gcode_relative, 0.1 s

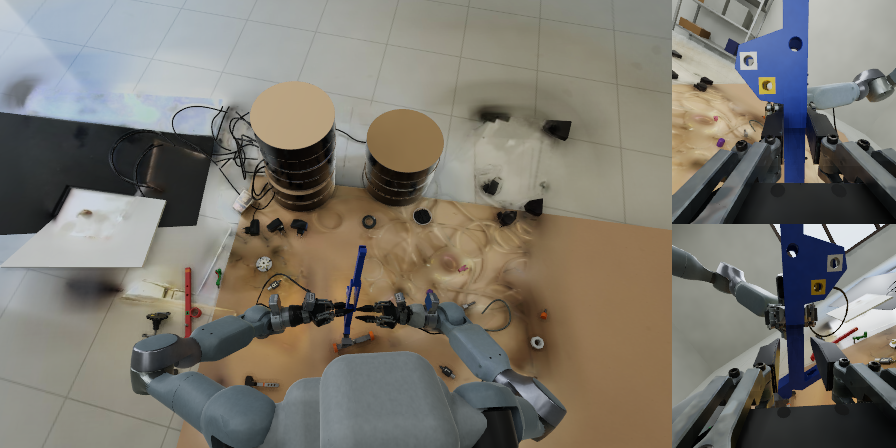R 283 -26 300, 7 99 11, 87 0 -50, 31. L 298 0 324, 7 -99 10, -87 0 50, 18. Camera 66 52 1517, 40 -2 -92, -5 -100 0

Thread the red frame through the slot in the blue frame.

T1 G91 G1 X0.6 Y3.8 Z0.7 A0.0 B0.0 C0.0 S29.9
T2 G91 G1 X0.0 Y0.0 Z0.0 A0.0 B0.0 C0.0 S0.0
